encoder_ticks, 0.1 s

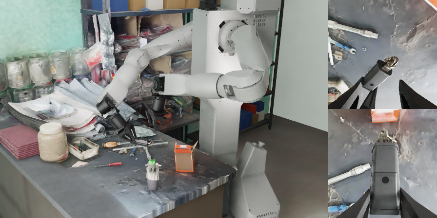R joints -69 -9 94 59 -23 15 81, 532 158 125, -55 32 -77, 52 86 -1, 34. L joints 62 65 -85 -124 -34 -20 70, 444 188 193, 17 -9 -98, -11 99 -10, 47. Camera 963 1763 885, -32 -88 -34, -94 34 0
1267,1943,3115,2717,1791,2221,2973,34,2759,2785,1086,637,1656,1820,2844,47

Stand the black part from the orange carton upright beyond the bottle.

1318,1949,3066,2695,1801,2134,2894,0,2745,2798,1101,641,1778,1951,2880,49
